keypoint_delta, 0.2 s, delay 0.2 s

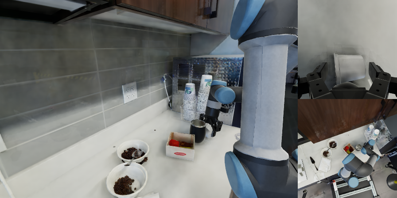R 328 466 743, -15 99 -8, 48 0 -88, 66. Camera 498, -1 32 95, 100 4 0

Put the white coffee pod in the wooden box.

R499506499527500451473500549
